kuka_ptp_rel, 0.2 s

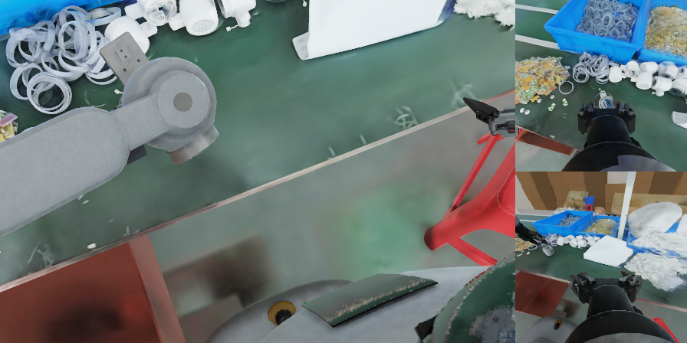R joints -121 74 72 134 20 -33 -38, 292 -351 169, 77 20 -60, 23 -97 -2, 102. L joints -3 -52 69 -109 -132 -10 -79, 475 113 89, 45 12 -88, 27 -96 0, 56. Camera 86 80 949, 25 -10 -96, -38 -93 0

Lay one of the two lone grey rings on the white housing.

L: PTP_REL {A1 -1.85, A2 -1.03, A3 2.24, A4 0.24, A5 -1.13, A6 -1.47, A7 0.69}
L: GRIP(15.9)
